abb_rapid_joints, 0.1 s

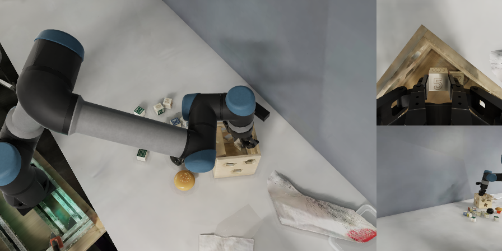R joints -232 -57 78 -119 -82 -48, 584 -467 110, 19 -1 -98, -6 -100 0, 28. Camera 56 -717 1089, 39 36 -85, 68 -73 0
MoveAbsJ [-231.6,-56.6,78.2,-118.9,-82.0,-47.9], vmax, fine, tool0;
g_MoveTo 27.8;

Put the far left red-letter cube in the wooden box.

MoveAbsJ [-232.2,-55.9,82.0,-125.2,-79.4,-48.2], vmax, fine, tool0;
g_MoveTo 11.7;
